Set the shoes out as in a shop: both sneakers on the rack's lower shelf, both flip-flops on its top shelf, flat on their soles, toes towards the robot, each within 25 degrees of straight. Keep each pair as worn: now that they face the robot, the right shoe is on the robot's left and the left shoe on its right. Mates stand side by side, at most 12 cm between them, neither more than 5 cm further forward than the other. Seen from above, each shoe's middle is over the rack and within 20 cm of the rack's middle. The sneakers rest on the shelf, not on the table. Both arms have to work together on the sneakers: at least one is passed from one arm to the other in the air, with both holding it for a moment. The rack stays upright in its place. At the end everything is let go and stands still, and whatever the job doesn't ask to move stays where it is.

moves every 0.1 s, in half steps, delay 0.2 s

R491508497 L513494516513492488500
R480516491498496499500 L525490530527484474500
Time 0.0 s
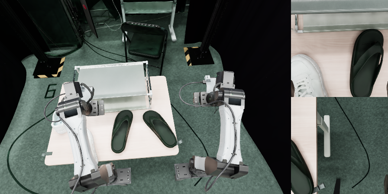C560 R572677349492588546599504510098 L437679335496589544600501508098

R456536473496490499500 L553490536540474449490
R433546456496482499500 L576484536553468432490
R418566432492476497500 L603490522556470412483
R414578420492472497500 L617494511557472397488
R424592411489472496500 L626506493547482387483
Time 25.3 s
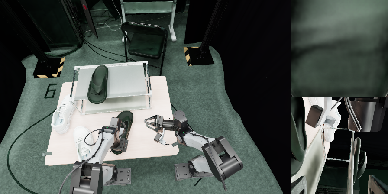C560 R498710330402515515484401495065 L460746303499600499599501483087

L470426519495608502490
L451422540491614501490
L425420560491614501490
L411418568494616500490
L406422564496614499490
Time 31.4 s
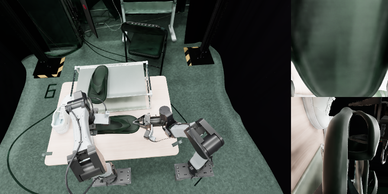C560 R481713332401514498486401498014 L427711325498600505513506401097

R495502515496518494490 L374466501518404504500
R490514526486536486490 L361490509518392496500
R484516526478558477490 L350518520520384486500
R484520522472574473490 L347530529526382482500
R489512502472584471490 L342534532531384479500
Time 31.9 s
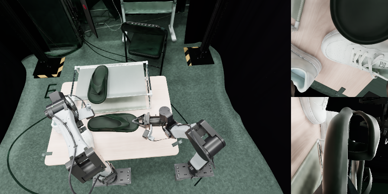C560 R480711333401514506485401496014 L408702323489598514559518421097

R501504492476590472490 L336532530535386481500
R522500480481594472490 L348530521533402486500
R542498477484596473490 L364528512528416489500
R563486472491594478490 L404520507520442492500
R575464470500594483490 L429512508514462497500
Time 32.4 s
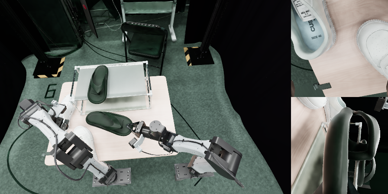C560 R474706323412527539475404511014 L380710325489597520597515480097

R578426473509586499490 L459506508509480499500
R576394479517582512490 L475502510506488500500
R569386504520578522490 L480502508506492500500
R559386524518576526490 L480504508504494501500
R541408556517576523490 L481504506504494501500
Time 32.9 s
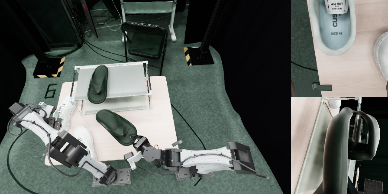C560 R480695308432529568477404518014 L372712326488596523599513500097

R526428575517574519490 L481504506
R500460598516570510490 L483504505
R485474612514566507490 L489504502
R469486627513558505490 L493502502
R456492631511550504490
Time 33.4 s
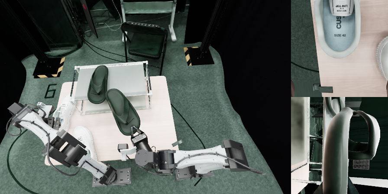C560 R482682318460516590492401513014 L370713327487596524599513503097

R450502637511540506490
R445510640511532506490
R447518634511524506490
R447524628509516505490
R455532605504510506490
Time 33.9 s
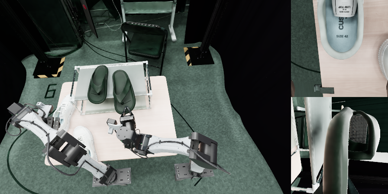C560 R473686346486511598493401510014 L369713327486596525599513503097

R464536587500508506490
R475538557496506505490
R483542536492504504490
R489542519492504504490
R491542512490504503490
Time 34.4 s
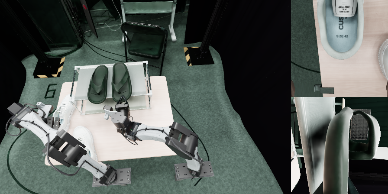C560 R467693364493511599493401510014 L369713327486596525599513503097

R494536511493504502490
R494530511493504502490
R496522511496504501490
R498518510497506501490
R498516510497506501490
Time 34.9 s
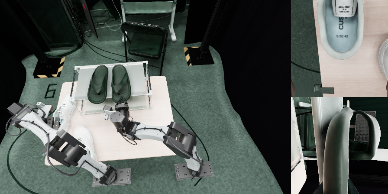C560 R466697365491514599494401514014 L369713327486596525599513503097

R498516510497506501490
R498516510497506501490
R501514509
R504510506
R506510502
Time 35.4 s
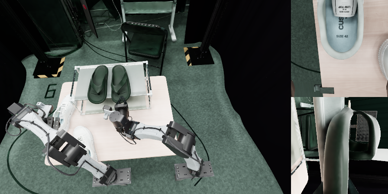C560 R465698366491515599496401515014 L369713327486596525599513503097

R506512502
R506510500
R506510500
R506510500
R506510500
R504510499
R504510499
R504510499
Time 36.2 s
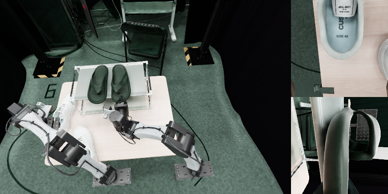C560 R465698366492515599497401515014 L369713327486596525599513503097

R502510501
R502510501
R502508501
R502508501
R502508501
R502508501
R502508501
R502508501
R502508501
R502508501499500496540 L496510499499500497500
R502508501499500496540 L492520499497500497500
R500504500501498498540 L480548497495498492500
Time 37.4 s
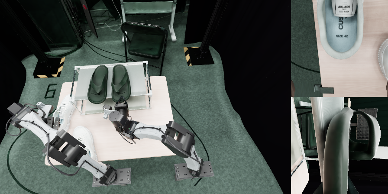C560 R466698366493515599497401515019 L369713327486596524599513503097

R491482495502496505528 L472566496493496489500
R488466493505494510522 L469580497491496488500
R488466493505494510509 L470582502493498489500
R490466488505494510500 L479570516496502494500
R492466482505492510500 L489558526499506497500
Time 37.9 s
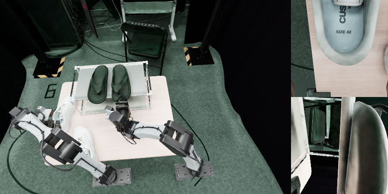C560 R467704367497518598491402517079 L366725325495598519600504506097

R492468463504490508500 L498544540498510499500
R494472447502486505500 L507540550498512499500
R495474438501484503500 L513534562499516497500
R499476438501484503500 L515528569499518497500
R500478453501488503500 L510516567498516499500
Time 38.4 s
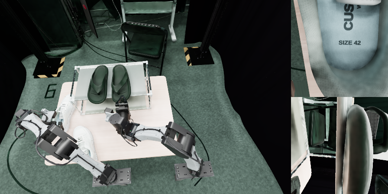C560 R467702363493517598491402516079 L365736329500599516600499503098

R500480464501490503500 L509510563500514500500
R497482480501492503500 L511506546498512499500
R498486487501494503500 L511506534498510499500
R497484490 L510504519499506497500
R497484490 L509504510
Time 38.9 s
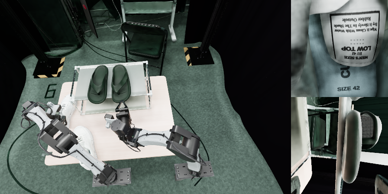C560 R467701356488517598490402516079 L365739341500599516600500495098

R496482492501496504500 L510504508
R496482492501496504500 L510504508
R496484492 L511504506
R496492494 L511504506
R497500497 L509504505
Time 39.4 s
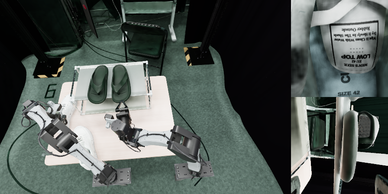C560 R467700355487517598491402516079 L365739342501599516600500494098

R498504499 L509504505
R500504500 L506502502498502499460
R500504500 L502500501500502500460
R500504500 L498498499499500502477
R500504500 L496498501501500503478
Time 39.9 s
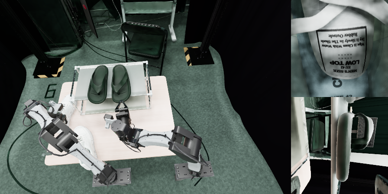C560 R467699354486517598492402516079 L367740342503599515600498493080

R500504500 L496498501501500503478
R502504501 L496498501
R500504500
R500504500
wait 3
R501498498493496512500 L499490497
R499496496489494526500 L499480496501498504490
R510478491477490540507 L501460479495494509490
R519458488466488552507 L505438463491490512490
R539446480452486551509 L511410429479482516490
R552448474441484545506 L517384402471476521490
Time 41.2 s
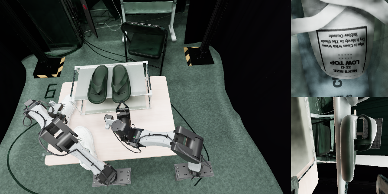C560 R467699353480522596501403522084 L367740342502599515600499493080

R560472469425484536510 L527366378466478524490
R561494461414484532507 L532358365463482525490
R554518456403492539500 L540360361464500523490
R550536450394500546500 L545368359463514519490
R539546452392512556500 L557384378471540509490
